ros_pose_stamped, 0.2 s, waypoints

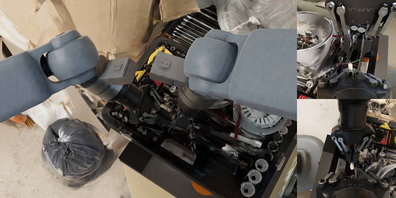R 381 36 96, 0 13 -99, 100 -2 0, 23. L 389 49 51, 1 -69 -72, -100 -2 0, 9. Camera 99 15 874, 38 12 -92, 29 -96 0
right_pose: {position: {x: 0.3809, y: 0.0360, z: 0.0958}, orientation: {x: -0.714, y: -0.697, z: -0.047, w: 0.048}}
right_gripper: {position: 0.0233}
left_pose: {position: {x: 0.3894, y: 0.0486, z: 0.0513}, orientation: {x: 0.661, y: -0.651, z: 0.265, w: 0.261}}
left_gripper: {position: 0.0087}

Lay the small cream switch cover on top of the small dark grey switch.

right_pose: {position: {x: 0.3868, y: 0.0620, z: 0.0880}, orientation: {x: -0.708, y: -0.703, z: -0.046, w: 0.042}}
right_gripper: {position: 0.0232}
left_pose: {position: {x: 0.3883, y: 0.0768, z: 0.0606}, orientation: {x: 0.658, y: -0.655, z: 0.264, w: 0.262}}
left_gripper: {position: 0.0034}
